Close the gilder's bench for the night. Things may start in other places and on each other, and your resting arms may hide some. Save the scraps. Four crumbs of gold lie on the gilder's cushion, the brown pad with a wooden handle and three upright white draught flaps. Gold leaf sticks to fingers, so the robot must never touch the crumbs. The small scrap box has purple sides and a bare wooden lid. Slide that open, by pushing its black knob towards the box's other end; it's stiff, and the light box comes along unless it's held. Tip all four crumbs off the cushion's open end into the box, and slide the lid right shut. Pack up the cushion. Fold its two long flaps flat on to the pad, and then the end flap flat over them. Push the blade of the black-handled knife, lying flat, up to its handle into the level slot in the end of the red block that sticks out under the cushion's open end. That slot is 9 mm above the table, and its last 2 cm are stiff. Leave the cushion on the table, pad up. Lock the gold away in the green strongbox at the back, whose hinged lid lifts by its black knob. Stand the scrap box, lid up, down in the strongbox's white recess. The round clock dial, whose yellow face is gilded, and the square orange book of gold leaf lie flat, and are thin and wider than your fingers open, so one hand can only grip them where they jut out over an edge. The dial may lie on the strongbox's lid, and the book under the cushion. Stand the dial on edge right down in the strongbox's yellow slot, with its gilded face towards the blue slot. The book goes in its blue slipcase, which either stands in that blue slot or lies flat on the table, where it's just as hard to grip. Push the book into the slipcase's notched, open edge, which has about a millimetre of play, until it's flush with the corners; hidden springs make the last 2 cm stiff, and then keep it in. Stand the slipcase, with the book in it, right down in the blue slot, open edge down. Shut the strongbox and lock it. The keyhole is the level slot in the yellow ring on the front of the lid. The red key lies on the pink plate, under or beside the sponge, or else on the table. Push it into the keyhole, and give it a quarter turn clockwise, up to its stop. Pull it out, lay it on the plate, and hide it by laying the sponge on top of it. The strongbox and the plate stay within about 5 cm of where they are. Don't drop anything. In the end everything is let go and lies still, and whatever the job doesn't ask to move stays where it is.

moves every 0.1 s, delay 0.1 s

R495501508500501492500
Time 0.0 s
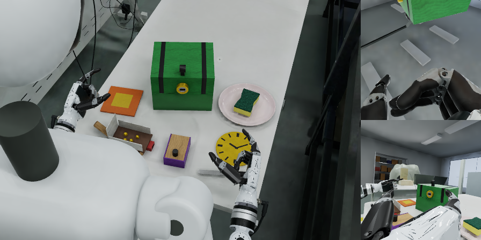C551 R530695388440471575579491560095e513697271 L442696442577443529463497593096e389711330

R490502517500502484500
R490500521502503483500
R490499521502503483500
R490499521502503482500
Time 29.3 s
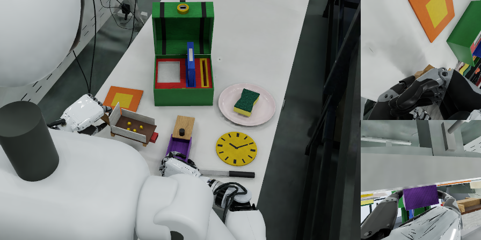C551 R495732398488541590401486493065e539696293 L446714421557577530556437554019e348693345

L521487493501501502490
L517492496501500502490
L514495496501500502490
L508496498
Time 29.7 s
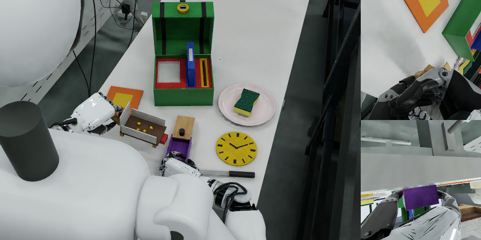C551 R495732398488541590401486493065e539696293 L453711419554579530559439553019e353696347

L507497499
L507498499501500501490
L508498499501500502490
L507498499
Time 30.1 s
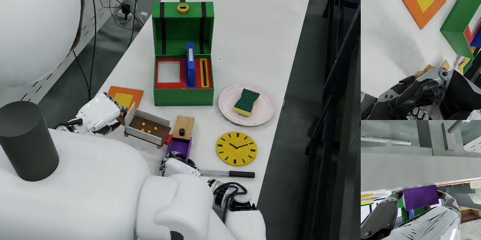C551 R495732398488541590401486493065e539696293 L456710418552579531561440552019e356698348

L507497499501500501490
L507498499
L505498499
L502499500
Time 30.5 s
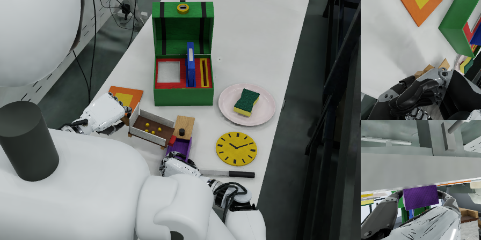C551 R495732398488541590401486493065e539696293 L459710417551580532562440551019e359699349

hold
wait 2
L501497499501499505490
L503495498503498509490
L506491497504499509490
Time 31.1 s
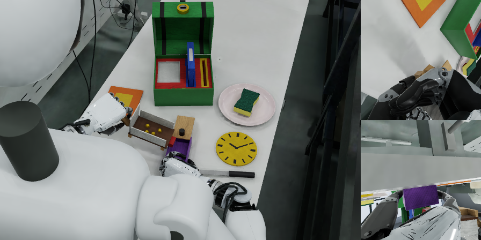C551 R495732398488541590401486493065e539696293 L459710418546582533564443552019e360700351

L507492496503500510490
L507491497503500509490
L507491498503500508490
L506492498503501507490
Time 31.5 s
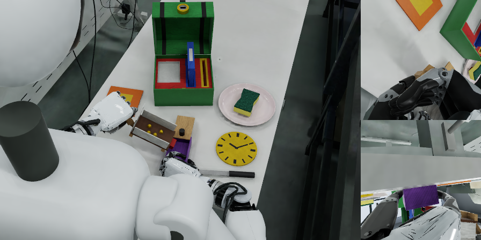C551 R495732398488541590401486493065e539696293 L461707416533587538572451550019e365701355

L505492498503501506490
L505493498503500507490
L506492498503500507490
L506492498502501506490
